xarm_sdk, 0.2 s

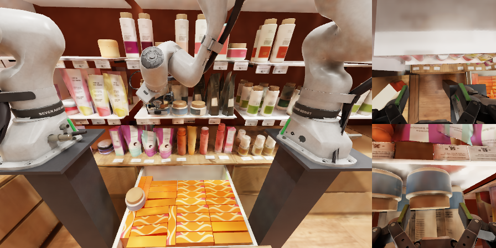R 262 121 620, 74 10 -66, -13 99 1, 91. L 137 683 956, 49 -1 -87, 1 -100 2, 91. Camera -427 -3 851, 89 -3 -46, -2 -100 1
right.set_servo_cartesian([261.9, 120.8, 619.6, 179.1, 48.5, -173.4])
right.set_gripper_position(848)
left.set_servo_cartesian([136.5, 683.0, 956.5, 178.7, -29.1, 1.5])
left.set_gripper_position(849)

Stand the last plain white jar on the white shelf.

right.set_servo_cartesian([214.9, 106.1, 654.5, 179.7, 48.2, -174.2])
right.set_gripper_position(845)
left.set_gripper_position(850)
